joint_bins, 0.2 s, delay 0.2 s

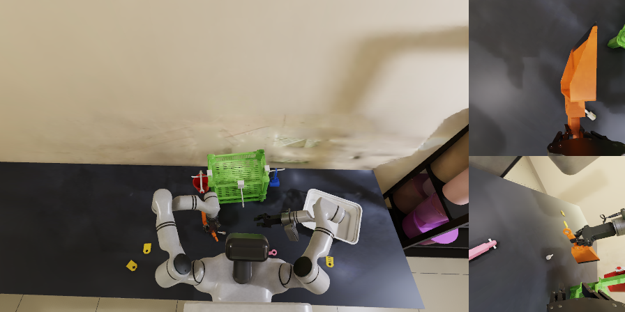R joints 68 73 142 -70 55 -68 -49, 293 -88 142, 2 88 -48, 42 43 80, 35. L joints -73 -76 153 98 88 75 71, 245 155 112, -12 6 -99, 55 -83 -12, 15. Camera -126 14 1422, 54 2 -84, 3 -100 -1

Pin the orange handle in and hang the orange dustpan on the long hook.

118 155 128 144 146 131 168 144 128 128 128 128 128 128 128 0
